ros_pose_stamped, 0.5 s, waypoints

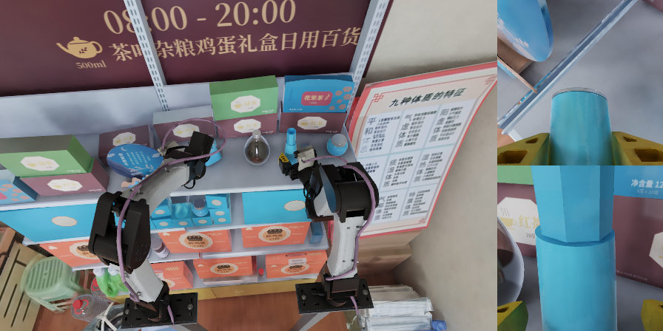R 444 -190 66, 95 31 -1, 31 -95 7, 67. L 394 187 79, 52 41 -75, 67 -74 7, 34. Camera -153 -19 867, 57 -2 -82, -7 -100 -3
right_pose: {position: {x: 0.4439, y: -0.1900, z: 0.0663}, orientation: {x: -0.697, y: -0.136, z: -0.698, w: 0.087}}
right_gripper: {position: 0.0668}
left_pose: {position: {x: 0.3943, y: 0.1869, z: 0.0792}, orientation: {x: -0.867, y: -0.350, z: -0.341, w: 0.098}}
left_gripper: {position: 0.0336}

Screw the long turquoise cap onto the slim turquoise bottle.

right_pose: {position: {x: 0.4429, y: -0.1906, z: 0.0695}, orientation: {x: -0.699, y: -0.135, z: -0.697, w: 0.088}}
right_gripper: {position: 0.0000}
left_pose: {position: {x: 0.3552, y: 0.1799, z: 0.0999}, orientation: {x: -0.879, y: -0.450, z: -0.158, w: -0.020}}
left_gripper: {position: 0.0002}
